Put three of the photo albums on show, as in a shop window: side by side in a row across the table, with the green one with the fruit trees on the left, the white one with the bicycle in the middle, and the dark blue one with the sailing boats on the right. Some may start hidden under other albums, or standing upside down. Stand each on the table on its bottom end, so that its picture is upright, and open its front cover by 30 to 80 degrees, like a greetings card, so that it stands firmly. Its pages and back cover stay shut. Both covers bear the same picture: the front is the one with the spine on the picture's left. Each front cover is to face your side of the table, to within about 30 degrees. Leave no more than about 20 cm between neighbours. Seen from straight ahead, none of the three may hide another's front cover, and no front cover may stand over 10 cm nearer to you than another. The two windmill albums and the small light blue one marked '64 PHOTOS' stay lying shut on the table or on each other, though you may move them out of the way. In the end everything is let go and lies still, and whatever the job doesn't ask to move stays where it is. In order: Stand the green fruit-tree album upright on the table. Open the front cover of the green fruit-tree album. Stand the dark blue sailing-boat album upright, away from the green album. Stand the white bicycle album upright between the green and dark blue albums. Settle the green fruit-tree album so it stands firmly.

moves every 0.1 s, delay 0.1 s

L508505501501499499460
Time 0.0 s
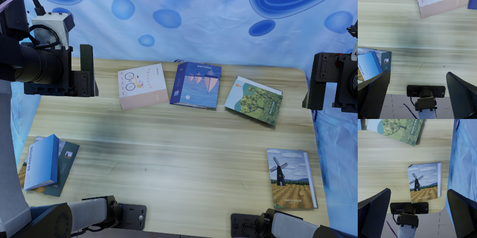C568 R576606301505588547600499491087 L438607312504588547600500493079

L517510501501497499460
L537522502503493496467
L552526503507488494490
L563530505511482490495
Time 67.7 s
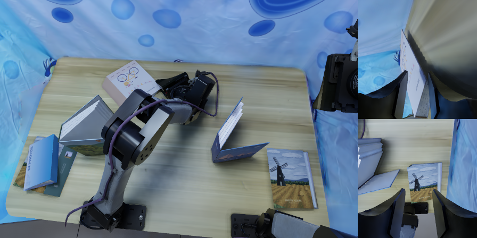C568 R576606301505588547600499491042 L474675356448533579521594474031

L499500498
L499501499
hold
hold
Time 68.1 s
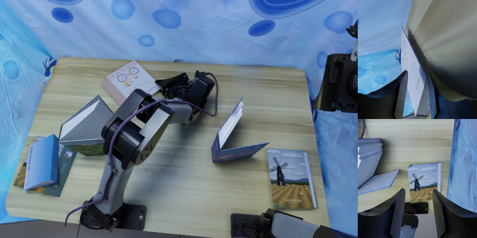C568 R576606301505588547600499491042 L474675356447533578521594474031

hold
L498501499
L497500498
L497501498
L497500498
L498501498
L498501498
L499500498
L499500498
hold
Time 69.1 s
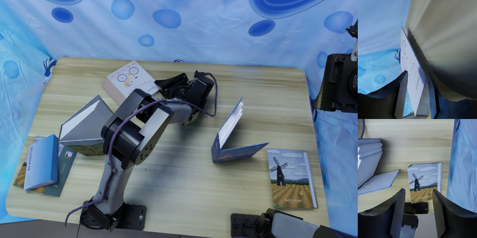C568 R576606301505588547600499491042 L473675356447533578520594474031

hold
L501497501
L501497501
L501497501
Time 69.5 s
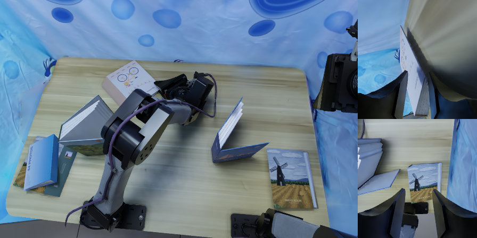C568 R576606301505588547600499491042 L473675355447533578521594474031

L501498501
L501498501
L501498501
L501498501
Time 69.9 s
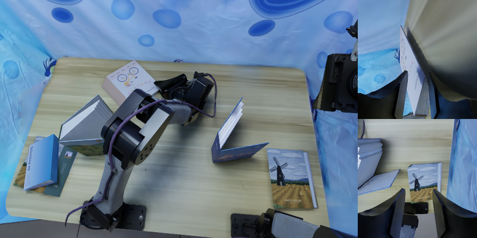C568 R576606301505588547600499491042 L473675356447533578521594474031

L501498501
L501498501
L501498501
L501498501
L501498501
L501498501
L501498501
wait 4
L500499500500500500468
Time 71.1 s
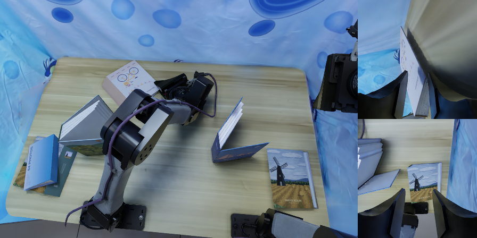C568 R576606301505588547600499491042 L473675356448533578521594474031

L500499500500500501468
L500499500501500501485
L500500499501499500491
L499501499501499499492
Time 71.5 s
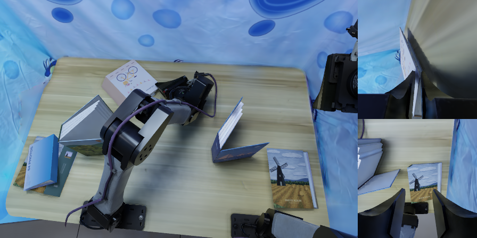C568 R576606301505588547600499491042 L473675356448533579520594473009

L500501499501499499492
L500501499
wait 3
L500500499
L500499500
L501490499497500499492
L501481498494501500492
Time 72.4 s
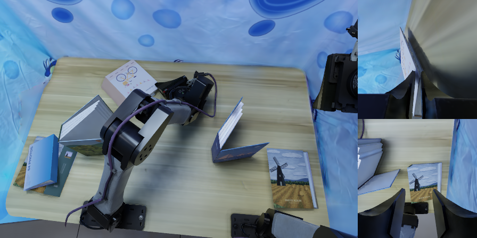C568 R576606301505588547600499491042 L473674356447533578520594474009

L502467498488502500492
L505456499484504500492
L506452500479505496493
L504454498475506494495
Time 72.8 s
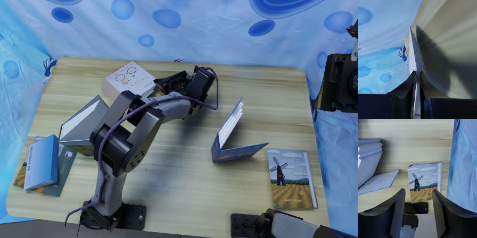C568 R576606301505588547600499491042 L474662356448540575523592467004

L502463497471507489500
L499470494468507487500
L497474492466507485500
L497474490465507484500
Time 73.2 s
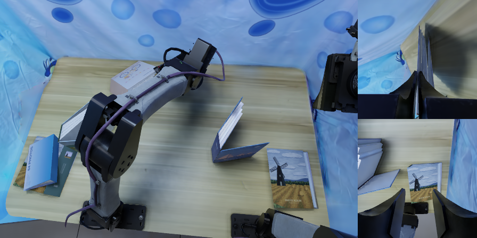C568 R576606301505588547600499491042 L475648359462566565541575448002

L497477487466508485498
L497486485466509487498
L498494477468509486498
L500495470471509484498
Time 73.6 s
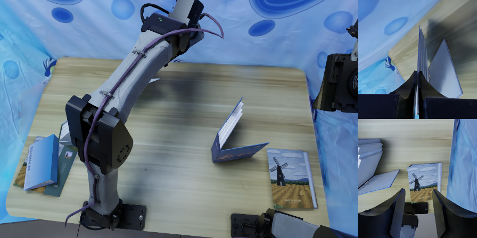C568 R576606301505588547600499491042 L475636361479581555553557437002

L504487455476507480498
L508477446481505477498
L511479433484502477498
L511474424487500478498
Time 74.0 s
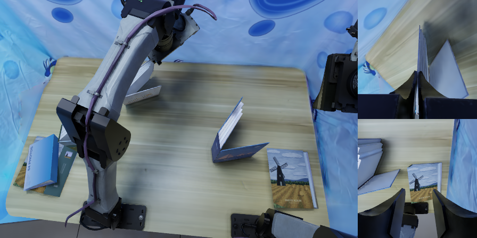C568 R576606301505588547600499491042 L476631347500592539564530430002

L511480419488498481498
L514489422488496484498
L515499427489497486498
L516503429491498487498
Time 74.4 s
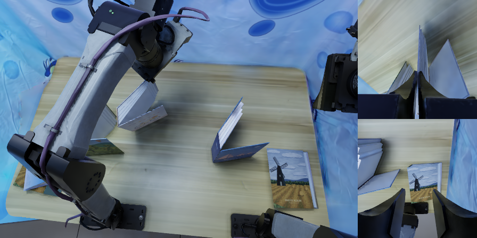C568 R576606301505588547600499491042 L477628324510594532574514434002

L511502445494500489498
L509497462498502490498
L509496483500503493498
L510499492499505495498
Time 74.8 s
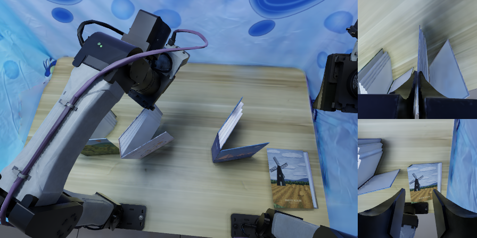C568 R576606301505588547600499491042 L478627312515594531578508437002

L510501496498506497498
L509501496498506497498
L508501495498507498498
L508501495498507498498
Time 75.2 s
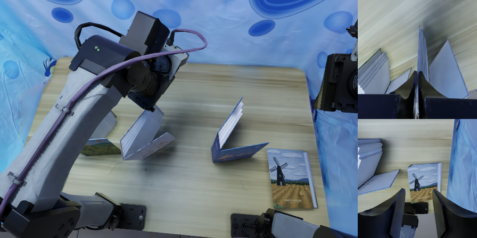C568 R576606301505588547600499491042 L479627312516594531578507437002

L507501496498506498498
L504501497499505499498
L501501499499504500498
hold
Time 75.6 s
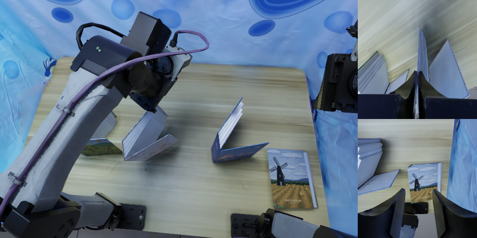C568 R576606301505588547600499491042 L480627311519594529575505434002

hold
hold
hold
hold
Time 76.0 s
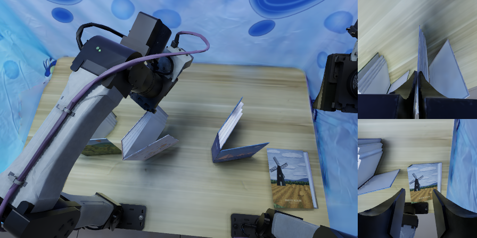C568 R576606301505588547600499491042 L480627311520594529574505433002

hold
L503505498501498503498
L506509496503498505498
L517511490508497512498
L524508488513494518498
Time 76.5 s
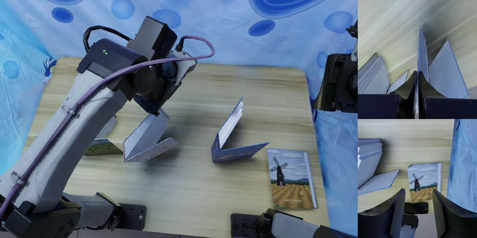C568 R576606301505588547600499491042 L485630307515595529571510430002

L532499487520492523498
L533496489523489527498
L527497493525487528498
L520495495526486527498
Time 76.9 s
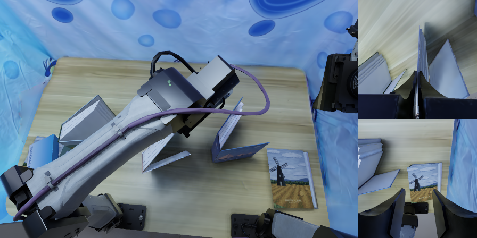C568 R576606301505588547600499491042 L502633299495590544564536432002

L501491497523487520498
L489486499521489514498
L479481501517492507498
L475479501515495503498
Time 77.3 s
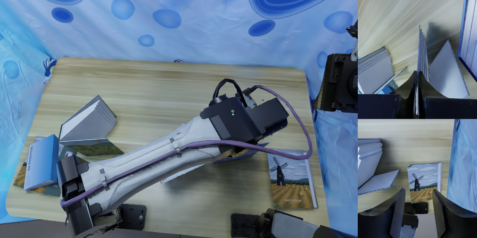C568 R576606301505588547600499491042 L505633296485583554565550442002

L472479499513497501498
L474477497512499498498
L478477502510500496498
L479480507507500495498
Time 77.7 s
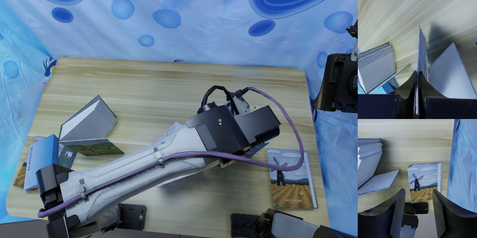C568 R576606301505588547600499491042 L499629293488581558567550445002

L478485521499500494498
L476490532490500492498
L474498543482500491498
L478502546477503488498
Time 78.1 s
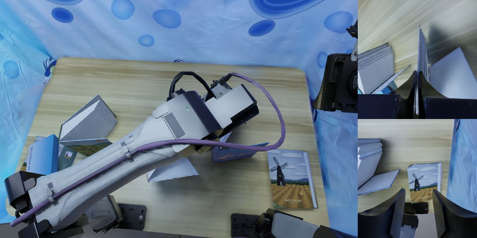C568 R576606301505588547600499491042 L490629303492588546575536444002

L486509545475506486498
L491520543473508487498
L496526530476509489498
L498525519480509491498
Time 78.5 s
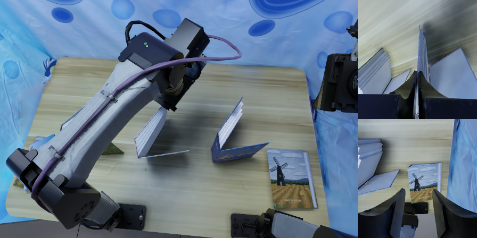C568 R576606301505588547600499491042 L485635319504597524578512439002

L500518505487508494498
L503512500493506496498
L503509499497503499498
L501509499
